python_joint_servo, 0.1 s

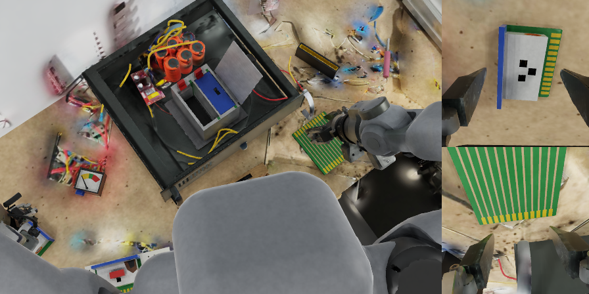R joints -130 -23 52 119 -83 12 -21, 380 -259 52, 39 20 -90, -45 89 1, 60. L joints 108 56 -3 -117 1 -9 -1, 240 442 73, -1 -1 -100, -70 72 -1, 73. Camera 4 45 1293, 28 -5 -96, -19 -98 0
right.servo_j([-2.277, -0.395, 0.909, 2.078, -1.449, 0.206, -0.367])
right.gripper.move(0.060)
left.servo_j([1.884, 0.978, -0.059, -2.038, 0.016, -0.162, -0.017])
left.gripper.move(0.073)

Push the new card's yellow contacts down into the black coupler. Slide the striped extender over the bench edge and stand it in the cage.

right.servo_j([-2.301, -0.429, 0.931, 2.057, -1.427, 0.198, -0.367])
left.servo_j([1.886, 0.979, -0.057, -2.029, 0.037, -0.161, -0.025])
left.gripper.move(0.074)
